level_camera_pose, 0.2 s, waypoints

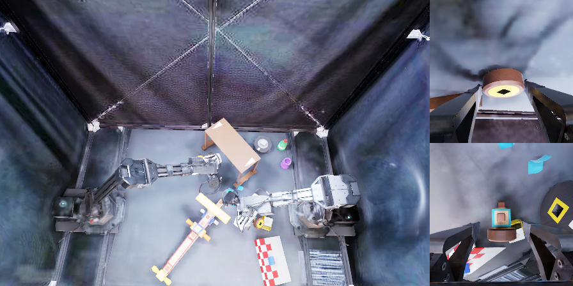R 198 1179 200, 25 97 -3, 60 -13 79, 60. L -28 1224 475, -23 86 45, -89 0 -45, 51. Camera 1245, 3 91 42, 100 -3 0
R550795300525597497560487579060 L493806369477586545411500455051

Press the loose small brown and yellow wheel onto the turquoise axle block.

R550796300526597498558487580061 L493806369477587545411500455038
